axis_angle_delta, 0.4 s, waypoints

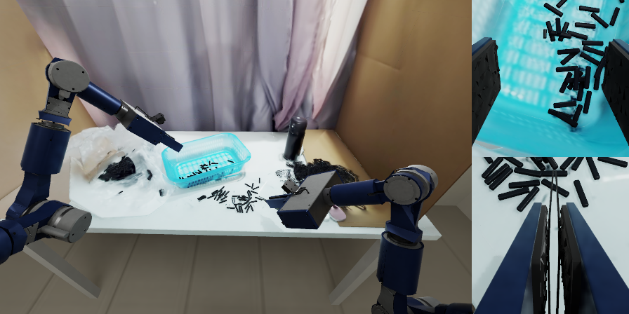R 473 -101 58, 46 54 -70, 76 -65 -1, 5. L 638 200 141, 32 -51 -80, -77 -63 10, 49. Base. Head 0 40. Camera 115 1 522, 77 0 -64, 0 -100 0

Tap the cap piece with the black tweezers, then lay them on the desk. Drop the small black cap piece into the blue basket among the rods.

right position: -0.4 -0.6 -1.4; gripper: 0.0
left position: -0.2 0.2 0.3; rotation: 0.21 0.05 0.98 0.9; gripper: 5.0
base: 0.0 0.0 0.0
head: 0.0 -0.1
